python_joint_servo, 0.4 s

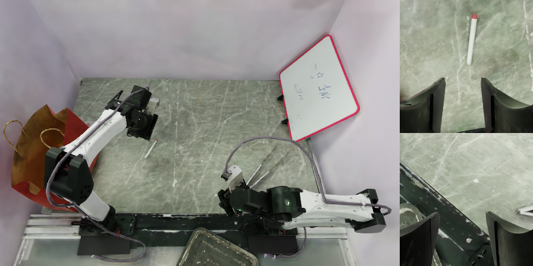R joints 85 37 36 -51 27 35, 70 -132 133, 50 52 -69, 67 -74 -7, 53. L joints -23 93 77 -53 -4 -2, 318 188 134, 36 -7 -93, -31 -95 -5, 43. Camera -166 -12 971, 51 -3 -86, -1 -100 3
right.servo_j([1.485, 0.640, 0.630, -0.883, 0.467, 0.616])
right.gripper.move(0.053)
left.servo_j([-0.398, 1.629, 1.349, -0.928, -0.064, -0.032])
left.gripper.move(0.043)

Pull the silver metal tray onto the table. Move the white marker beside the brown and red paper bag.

right.servo_j([1.826, 0.668, 0.608, -0.949, 0.488, 0.830])
right.gripper.move(0.054)
left.servo_j([-0.386, 1.808, 1.376, -0.960, 0.008, 0.072])
